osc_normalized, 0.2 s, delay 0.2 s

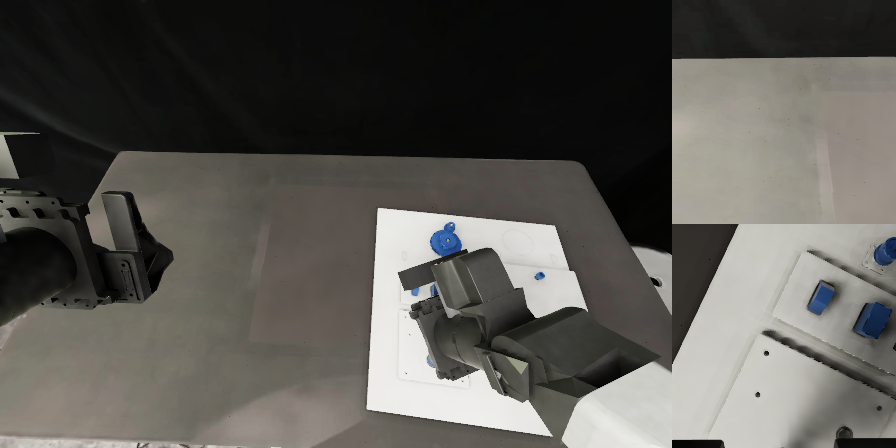R 267 -150 50, 28 9 -96, 34 -94 1, 13. L 344 243 236, 78 -3 -62, -3 -100 1, 74. Camera 212 8 533, 52 1 -85, 1 -100 0

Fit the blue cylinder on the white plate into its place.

[-0.010, -0.005, -0.008, 0.014, -0.038, 0.000, 1.00, 0.000, 0.000, 0.000, 0.000, 0.000, 0.000, -1.00]
